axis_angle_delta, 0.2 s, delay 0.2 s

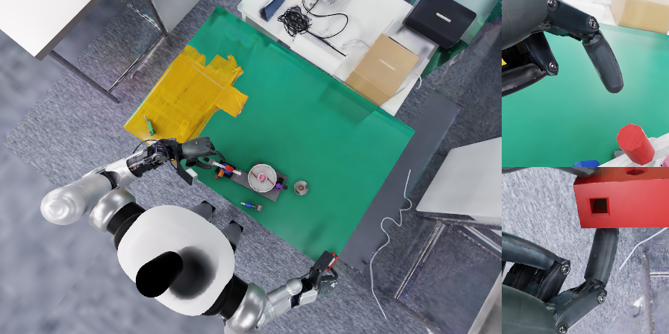R 252 -518 39, 41 2 -91, 17 -98 6, 26, tips 74 130 60, 55 129 143, 33 96 74, 11 104 76, -12 113 68. L 320 118 216, 6 -75 -66, -68 45 -57, 67, tips 57 -115 107, 1 -156 154, -10 -96 73, -31 -98 75, -50 -97 68. Camera 291 -68 1117, 11 7 -99, 59 -80 1

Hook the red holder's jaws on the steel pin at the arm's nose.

right position: 8.1 7.7 3.1; rotation: 0.20 -0.30 0.93 16.5; gripper: 1.7; thumb: 0.0 0.0 0.0
left position: 0.0 0.0 0.0; rotation: 0.62 0.76 0.17 0.1; gripper: 7.2; thumb: 0.0 -0.1 -0.1; index: 0.0 0.1 0.0; middle: 0.0 0.0 0.0
